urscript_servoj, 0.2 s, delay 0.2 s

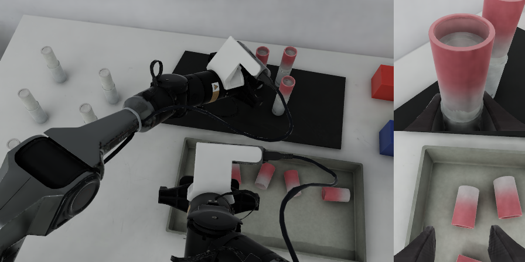R joints 58 106 -66 -49 37 87, 312 9 82, 60 10 -79, 10 -99 -5, 38. L joints -26 146 -111 74 -22 -70, 577 -54 45, 63 -66 -40, -71 -70 5, 23. Camera 91 -12 681, 47 8 -88, 17 -99 0
servoj([1.0084, 1.8567, -1.1553, -0.8545, 0.6440, 1.5223]) # right
rq_move(147) # right
servoj([-0.4496, 2.5512, -1.9372, 1.2985, -0.3805, -1.2227]) # left
rq_move(188) # left

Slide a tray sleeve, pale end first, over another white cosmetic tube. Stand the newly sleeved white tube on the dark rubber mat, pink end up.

servoj([1.0471, 1.9936, -1.2956, -0.8801, 0.8174, 1.6731]) # right
rq_move(145) # right
servoj([-0.4540, 2.5653, -1.9506, 1.1785, -0.3186, -1.1000]) # left
rq_move(224) # left
